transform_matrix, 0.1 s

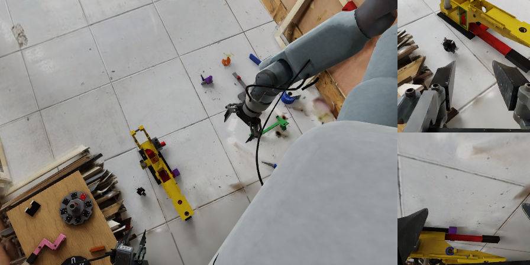R 237 -314 134, 7 38 -92, -99 17 -1, 101. L 291 132 145, 35 -74 -57, -91 -42 0, 40. Camera 124 44 1181, 19 -26 -95, -80 -60 0
right matrix: -0.153 -0.986 0.072 0.237 -0.909 0.169 0.382 -0.314 -0.388 -0.007 -0.921 0.134; gripper: 0.101
left matrix: 0.239 -0.906 0.349 0.291 -0.519 -0.423 -0.743 0.132 0.820 -0.003 -0.572 0.145; gripper: 0.040

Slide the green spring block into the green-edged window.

right matrix: -0.073 -0.997 0.026 0.188 -0.953 0.078 0.292 -0.343 -0.293 -0.003 -0.956 0.155
left matrix: 0.240 -0.906 0.350 0.291 -0.519 -0.424 -0.742 0.132 0.820 -0.004 -0.572 0.145
